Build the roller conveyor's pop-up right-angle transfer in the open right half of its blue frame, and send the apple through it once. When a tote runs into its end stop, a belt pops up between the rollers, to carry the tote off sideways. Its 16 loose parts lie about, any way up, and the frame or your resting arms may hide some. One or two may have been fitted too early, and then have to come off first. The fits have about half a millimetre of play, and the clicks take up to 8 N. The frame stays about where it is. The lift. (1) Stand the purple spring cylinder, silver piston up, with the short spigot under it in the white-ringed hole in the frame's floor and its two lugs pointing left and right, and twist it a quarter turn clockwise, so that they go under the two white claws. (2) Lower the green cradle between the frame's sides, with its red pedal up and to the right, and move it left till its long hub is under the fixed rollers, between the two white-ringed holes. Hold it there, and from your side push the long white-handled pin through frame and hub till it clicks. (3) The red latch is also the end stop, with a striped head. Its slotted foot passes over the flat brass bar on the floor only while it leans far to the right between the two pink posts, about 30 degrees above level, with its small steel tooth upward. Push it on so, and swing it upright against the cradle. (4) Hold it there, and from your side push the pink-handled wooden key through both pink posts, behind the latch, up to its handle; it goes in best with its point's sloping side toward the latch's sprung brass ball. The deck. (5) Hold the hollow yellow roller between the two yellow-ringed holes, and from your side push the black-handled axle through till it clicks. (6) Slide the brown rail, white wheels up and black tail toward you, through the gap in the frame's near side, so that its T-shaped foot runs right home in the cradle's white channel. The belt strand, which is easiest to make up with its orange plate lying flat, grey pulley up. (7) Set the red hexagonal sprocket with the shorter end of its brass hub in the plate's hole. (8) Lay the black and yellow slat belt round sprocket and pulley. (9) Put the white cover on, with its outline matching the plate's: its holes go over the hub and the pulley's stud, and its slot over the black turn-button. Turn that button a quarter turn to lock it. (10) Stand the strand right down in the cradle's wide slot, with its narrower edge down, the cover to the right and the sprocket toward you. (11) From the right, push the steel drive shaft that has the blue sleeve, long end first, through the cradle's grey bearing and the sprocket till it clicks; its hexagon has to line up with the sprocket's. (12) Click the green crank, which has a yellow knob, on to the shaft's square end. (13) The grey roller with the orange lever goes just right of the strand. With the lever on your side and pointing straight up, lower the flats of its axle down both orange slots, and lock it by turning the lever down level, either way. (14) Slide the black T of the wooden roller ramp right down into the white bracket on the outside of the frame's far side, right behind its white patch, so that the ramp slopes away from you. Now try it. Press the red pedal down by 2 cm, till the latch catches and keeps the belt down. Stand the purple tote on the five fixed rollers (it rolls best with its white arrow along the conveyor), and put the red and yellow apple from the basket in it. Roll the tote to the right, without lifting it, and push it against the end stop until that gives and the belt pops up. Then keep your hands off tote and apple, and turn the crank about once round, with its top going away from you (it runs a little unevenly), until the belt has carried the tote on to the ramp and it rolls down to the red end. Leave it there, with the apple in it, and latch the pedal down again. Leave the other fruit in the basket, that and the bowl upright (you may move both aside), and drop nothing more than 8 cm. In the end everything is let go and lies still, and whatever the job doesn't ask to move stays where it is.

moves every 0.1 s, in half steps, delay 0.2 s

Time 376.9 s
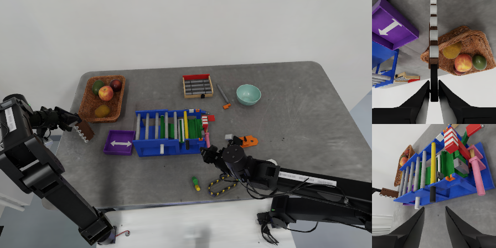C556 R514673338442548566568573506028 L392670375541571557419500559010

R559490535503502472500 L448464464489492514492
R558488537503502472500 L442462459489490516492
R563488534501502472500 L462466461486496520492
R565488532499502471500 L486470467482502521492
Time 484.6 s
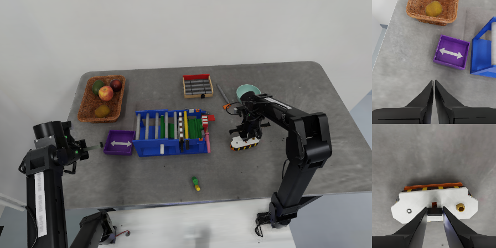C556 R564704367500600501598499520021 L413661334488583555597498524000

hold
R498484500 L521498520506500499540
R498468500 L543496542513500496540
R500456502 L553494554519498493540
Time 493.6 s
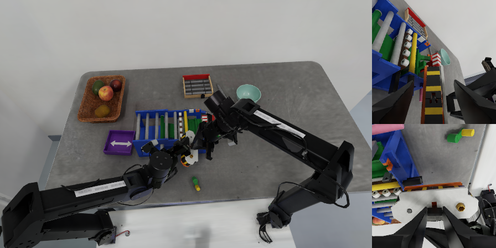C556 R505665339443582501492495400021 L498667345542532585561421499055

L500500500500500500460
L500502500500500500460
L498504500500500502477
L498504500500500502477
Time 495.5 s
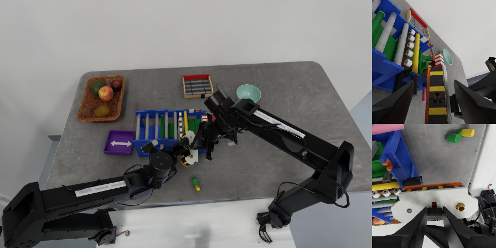C556 R505665339443582501492495400021 L497668345541533585563422500055

L504492501
L504494501
L502496500
L494492487
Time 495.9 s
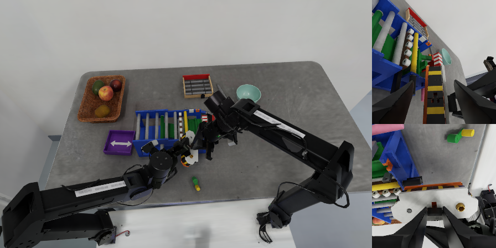C556 R505665339443582501492495400021 L498668345542533585562422499055

L487488471
L480490464
L477500467
L480504478
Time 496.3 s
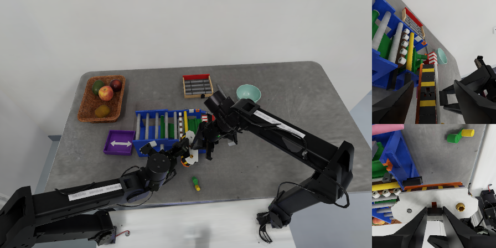C556 R505665339443582501492495400021 L498664342544530585560420498055

L483506481
L485506483500498502500
L487506483
L488504486500500500500
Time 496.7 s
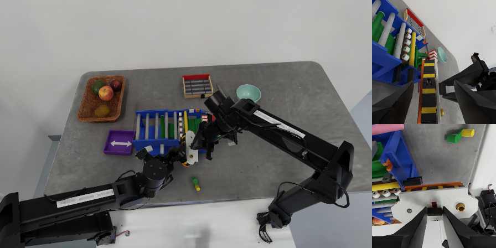C556 R505665339443582501492495400021 L495663337544531585560420498055

L488504486
L488504486
L490506488
L491508494
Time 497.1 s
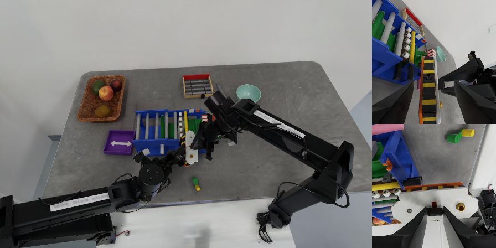C556 R505665339443582501492495400021 L494662334545529584559419497055

L492510499
L492508499
L492508499
L496504499
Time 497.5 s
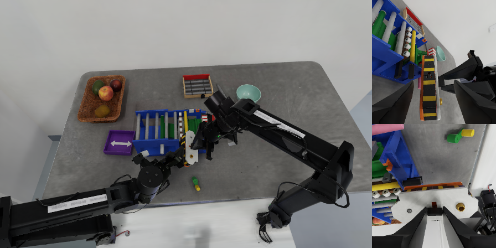C556 R505665339443582501492495400021 L494662333545530584559419497055

L498504502
hold
hold
L499498506496508499500
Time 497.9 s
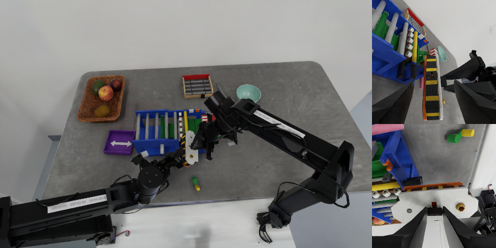C556 R505665339443582501492495400021 L493663333544530584560420498055

L498496510490514500500
R500498500493508503490 L501496504492514501500
R502498500489514506490 L507494497498508500500
R500498500491512504490 L505494497
R498502500495506503490 L504494499
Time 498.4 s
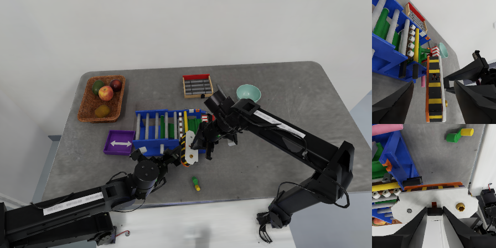C556 R505665339442582501489493401021 L492663334548534581560420499055

L504494501
L504494501
L502494500
L502496500
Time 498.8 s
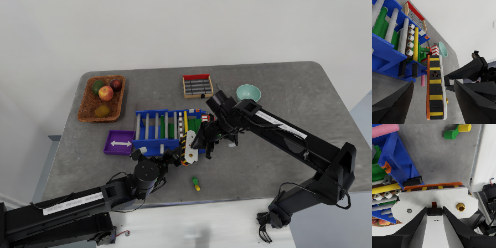C556 R505665340441581501486491402021 L492663334548534581560420498055

hold
hold
hold
hold
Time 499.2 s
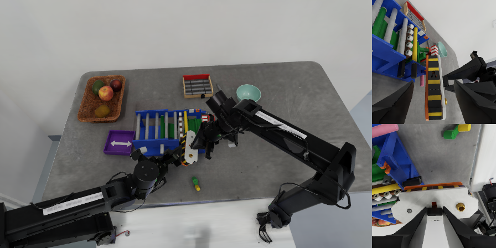C556 R505665339441581501485490402021 L493663334549534581560420498055

L508502512498500500500
L514508525
L519512532496500499500
L519512530
L513504519
L510504514
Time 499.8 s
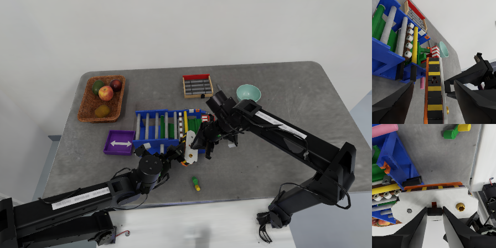C556 R505665339441581501485490402021 L495665339548535580560420499055

L509504516
L511508518
L509506516
L508502514
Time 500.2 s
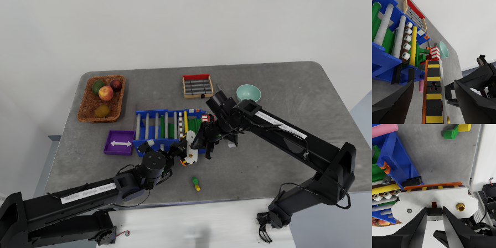C556 R505665339441581501485490402021 L497666342549536580559420500055

L508502512
L508504512
L508506514
L504502509
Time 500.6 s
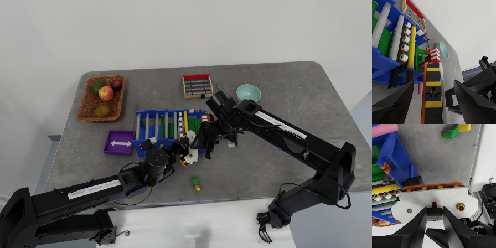C556 R505665339441581501485490402021 L499667344549535580559420499055

L503500505
hold
hold
hold
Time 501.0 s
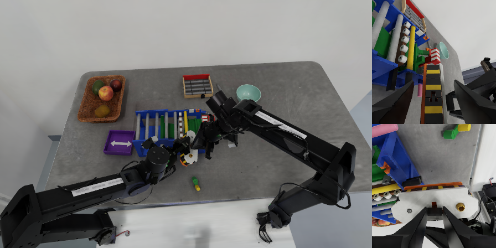C556 R505665339441581501485490402021 L499667345549535580559419499055

L500500500500500500460
L500500500500500500460
L500500500500500500460
L500500500500500498471
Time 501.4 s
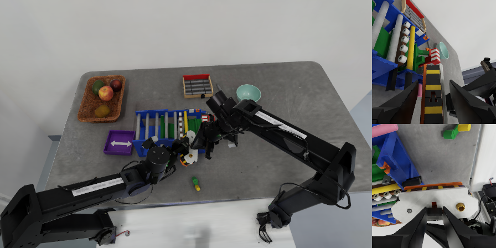C556 R505665339441581501485490402021 L499667346549535580559420499036

L500500500500500498471
L500498500500500500471
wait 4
R500500500498500500516
R500500500498500500516
R502500500500500498513
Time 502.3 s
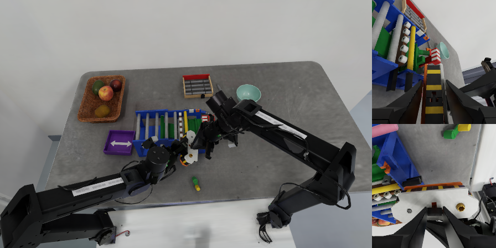C556 R505665339441580501485490402022 L499667346549536580560420500030

R504502503
R504504503
R504502503
R504502503
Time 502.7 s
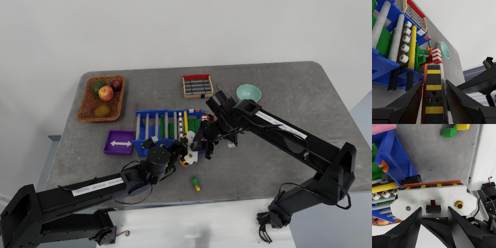C556 R504664339440580500486490402036 L499668345548536580560420500030

hold
hold
R514484501
R526464501
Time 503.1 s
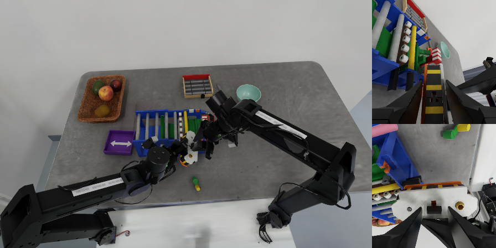C556 R505664339441581500486490402036 L499668345549536580560420500030

R535452498
R536450494
R522470492
R510490492
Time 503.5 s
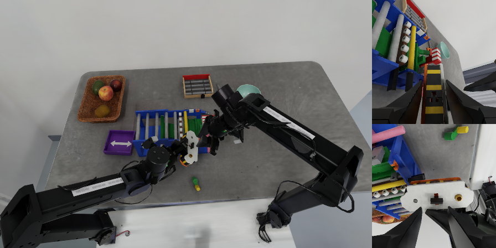C556 R509658340441581502484491402036 L499668345549536580560420500030

R501498494
R499498496
R499498496
hold
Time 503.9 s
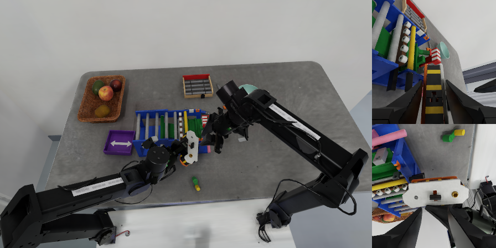C556 R511656340442581501485490402036 L499668345549536580560420500030

R520500512512490500500
R540500527527482497500
R553504534536478492500 L508488522501496514490
R555508532539476489500 L515476543505494529490
R559508533539476487500 L514474555505492540490
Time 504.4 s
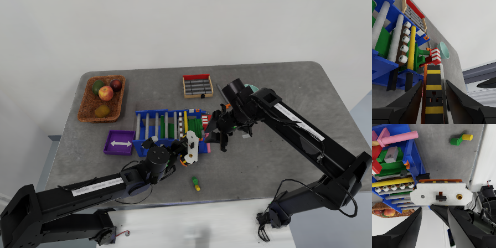C556 R516655343441581505491500400036 L500667346548536580560420500030

R559506533539476485500 L508484554504492545490
R560506529538476482500 L505494552502492547490
R560506527538476480500 L503496549502492547490
R561508525536476480500 L501504549501492549490
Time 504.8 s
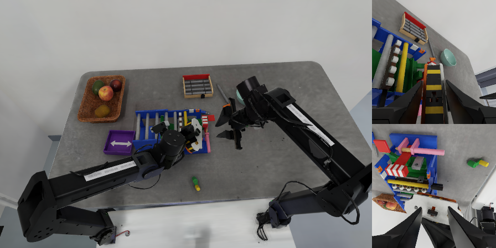C556 R526655348445582516506523403036 L504661356536542583576435500030

R561508525536476478500 L499510549499494549490
R561506523535476476500 L497522548499494549490
R561504521535474474500 L495526548499494549490
R564506520534474472500 L496534546497496548490
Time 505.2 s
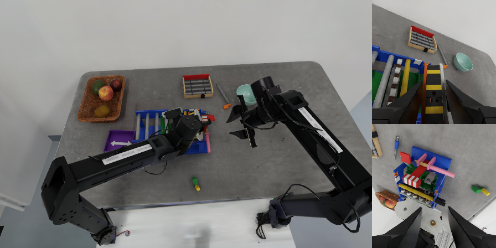C556 R537656352451583526522541412036 L506660366521548585590457502030

R564506518532474471500 L496536546497496548490
R564504516530476469500 L494540544495496548490
R563504513530476469500 L493544541495496548490
R563504509528474467500 L489532525496496534490
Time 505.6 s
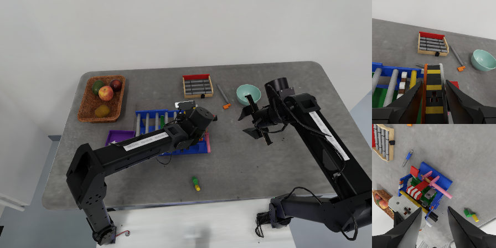C556 R549657355459584535542552425036 L508665376506551586598483503030

R563504509526474466500 L488518508497498518490
R564504507525474464500 L490506500499498508490
R562504505523474463500 L490504500
R562502503521476461500 L490504500
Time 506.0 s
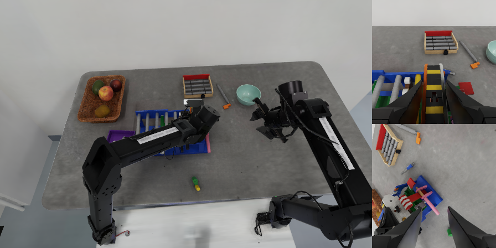C556 R560657355468584543561553441036 L508669380498553585600499503030

R561502501519476461500 L490504500
R562502497517476460500 L492504501
R562502497515474460500 L494504499
R560500495514474458500
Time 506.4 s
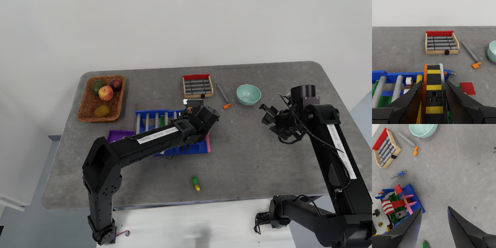C556 R571658355480585549579544457036 L507669380497553585600500504030

R558500492512474457500
R537500497507484471500
R533500496507486475500
R536500494505486474500
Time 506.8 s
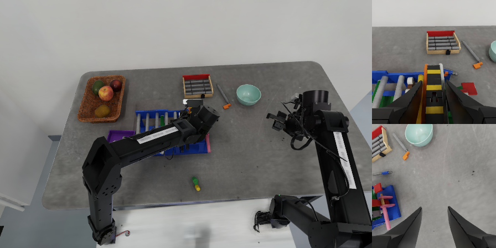C556 R582659353491585553592527472036 L507669380496553585600500505030

R538498495505486474500
R523500498503490482500
R517502497503492484500
R519500497503492484500
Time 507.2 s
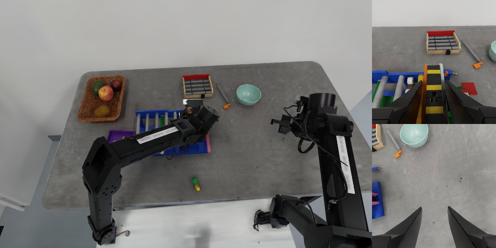C556 R587659351498584554597515480036 L507669380496553585600501505030

R521498498503492484500
R521498498502492486500
R519500497502494486500
R517500497502494486500
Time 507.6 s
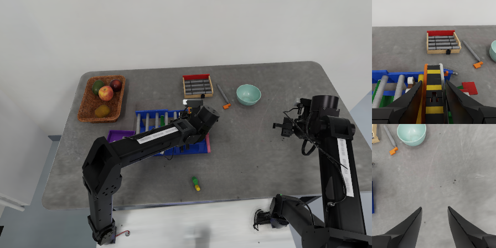C556 R590659350502584554599507485036 L506670380496553585600501505030

R514498501502494488500
R509498504503496492500
R505498505
R503498505
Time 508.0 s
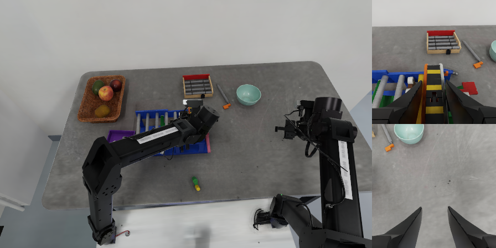C556 R593659349505584554599501489036 L506670380496553585600501505030

R503498505
R503498505
R504498503
hold
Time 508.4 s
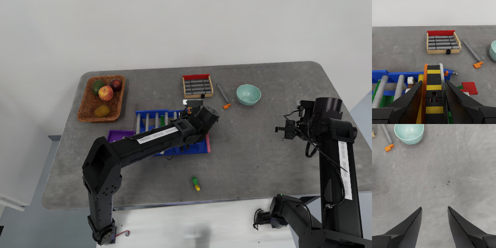C556 R593659349506583555599500490036 L506670380496553585600501505030

hold
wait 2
L500504502502498500490
L498510502
L498514502504498499490
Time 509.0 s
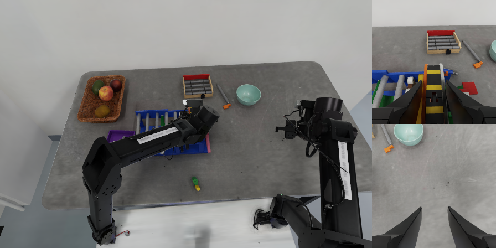C556 R593659349506583555599500489036 L506670380495553585600501505030

L500510502
hold
L504496503
L502498502
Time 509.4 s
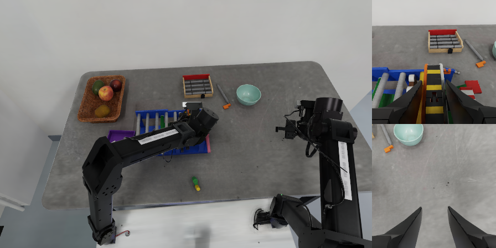C556 R593659349506583555599500489036 L506672380494552585600501506030

L502498500
L502506500
L502512500
L502512500
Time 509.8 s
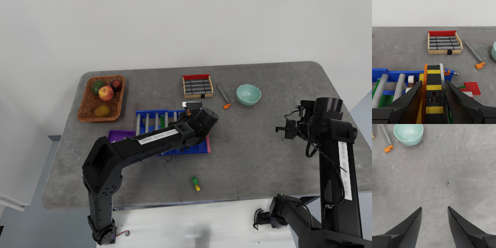C556 R593659349506583555599500489036 L506671380495551586600500506030

L500514500
L500514500
L502512500
L502514500
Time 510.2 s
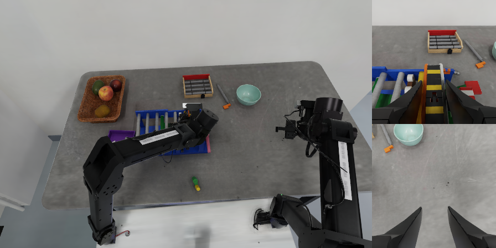C556 R593659349506583555599500489036 L506673380495551586600500506030

L500516500
L500514500
L502512500
L502514500
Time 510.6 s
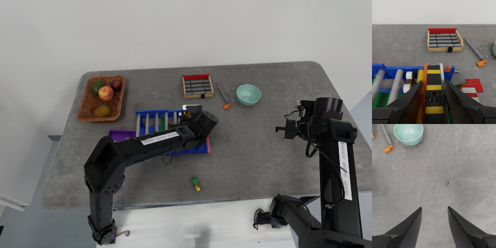C556 R593659349506583555599500489036 L506676380495551586600500506030

L500514500
L500514500
L502514500
L500512500
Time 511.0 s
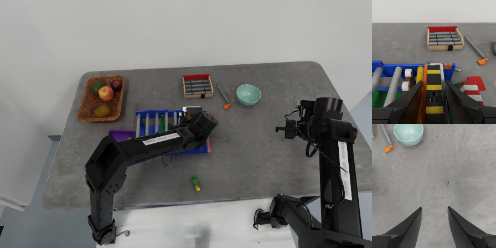C556 R593659349506583555599500489036 L506678380495551586600500506030

L500508500
hold
hold
hold
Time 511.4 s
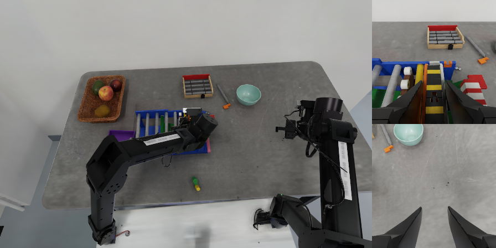C556 R593659349506583555599500489036 L506679380495551586600500506030

L500506502
L500510500
L500514500
L500514500
L502516500
L502518498
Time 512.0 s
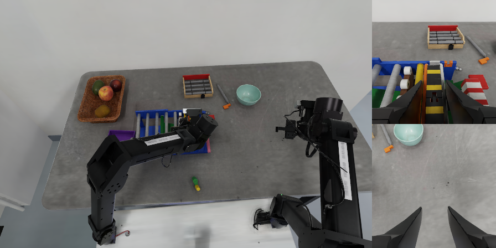C556 R593659349506583555599500489036 L506680380494550586600501506030

L504516499
L504514499
L503512496
L503510496
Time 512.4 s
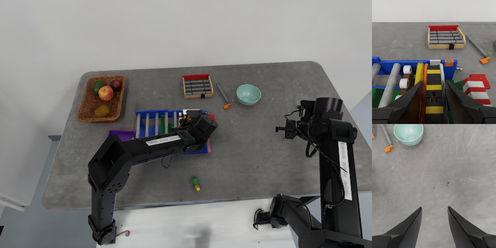C556 R593659349506583555599500489036 L506681380494550587600501507030

L503508496
L502506498
hold
hold
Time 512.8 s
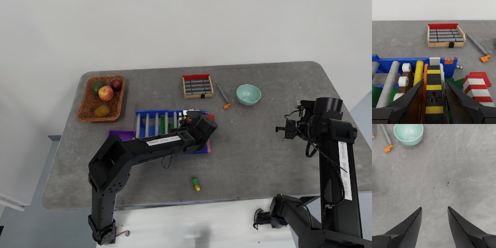C556 R593659349506583555599500489036 L506682380494551586600501506030

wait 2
L502504498
L502508498
L502508498
L502508500
L502506498
L502506498
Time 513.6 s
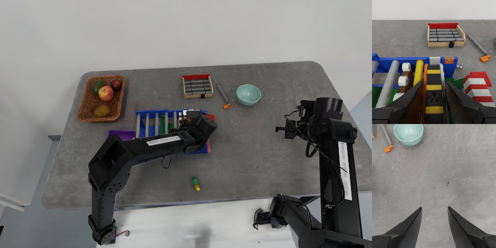C556 R593659349506583555599500489036 L506683380494551586600501506030

hold
hold
hold
L502500500500500500514
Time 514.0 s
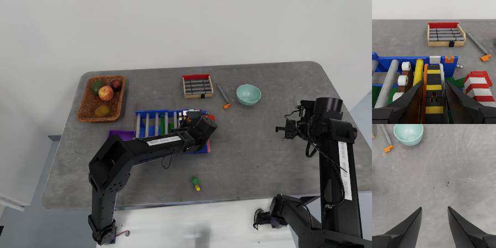C556 R593659349506583555599500489036 L506683380494551586600501506030

L500500500500500500505
hold
hold
hold
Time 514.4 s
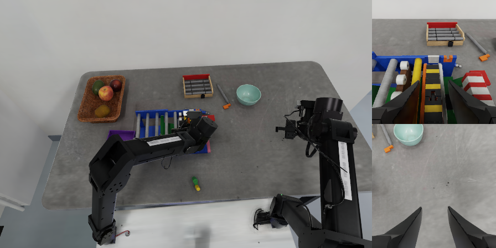C556 R593659349506583555599500489036 L506684380495551586600500506037

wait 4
R496472511500498502505 L498488500
R494444521502494502505 L498478500
R491432525504492503500 L500470500
R481460539503484505500 L502466500
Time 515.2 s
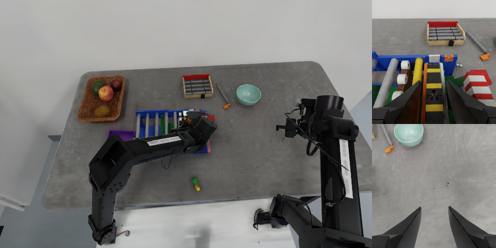C556 R593656351506583555599500490039 L506683380495552586600501506035

R471484558503476507500 L502468500
R469492570504472509500 L502470498
R466494573510470510500 L502470498
R462500574511470508500 L502468498
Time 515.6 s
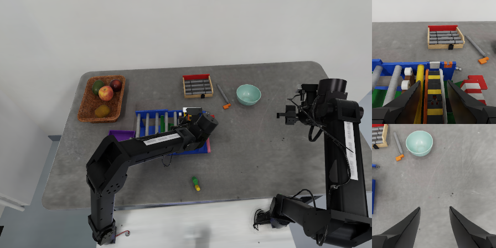C556 R591650359498582557600503499040 L506678380494551586600501506035

R463502573511472508500 L504468499
R461504572511472508500 L504478499
R459508570513470508500 L502490498
R460510566513470508500 L502494498
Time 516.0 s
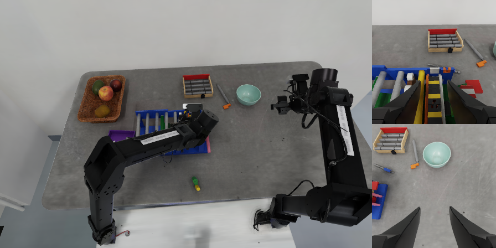C556 R585652372484579559598507516040 L506674380494551586600501506035

R458512564513470508500 L502494498
R454516565513470508500 L502494498
R455514559511472508500 L502494498
R453516557513472508500 L502494500
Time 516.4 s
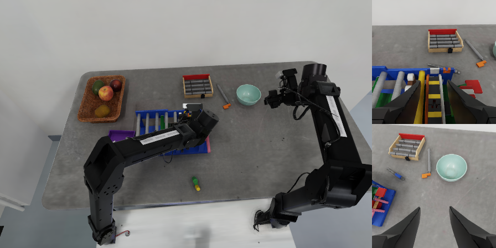C556 R578656384470575559594511534040 L506673380494551586600501506035

R449520556514470511500 L502496500
R452520550512472510500
R449526546510470510500
R445530545513468508500
